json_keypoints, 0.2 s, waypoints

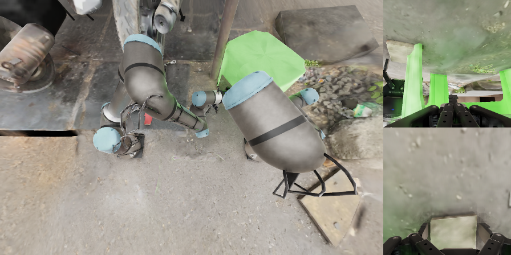R 215 -470 12, 5 18 -98, -99 10 -3, 87. L 319 -289 138, 33 -88 -35, 94 35 0, 0. Camera -119 0 770, 32 1 -95, 2 -100 -1
{"right": {"points": [208.3, -492.3, 129.6, 267.7, -476.0, 13.5, 161.4, -464.9, 9.9]}, "left": {"points": [279.8, -183.9, 179.9, 328.7, -285.7, 138.2, 309.8, -292.8, 138.1]}}

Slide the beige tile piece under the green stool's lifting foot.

{"right": {"points": [207.8, -499.1, 130.4, 267.3, -480.0, 14.7, 160.3, -469.7, 11.4]}, "left": {"points": [279.6, -183.9, 179.9, 328.4, -285.8, 138.3, 309.6, -292.8, 138.2]}}
